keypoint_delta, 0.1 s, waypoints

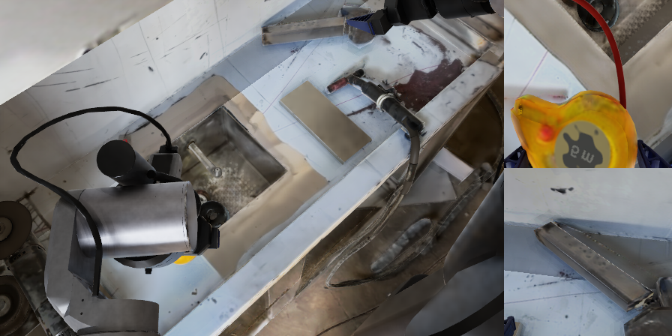R 212 582 617, -61 60 52, 65 0 76, 103. L -112 657 193, 2 96 26, 100 -2 -2, 69. Camera 756, 0 90 44, 100 0 0

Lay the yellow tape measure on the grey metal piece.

L520525554487490517548502501
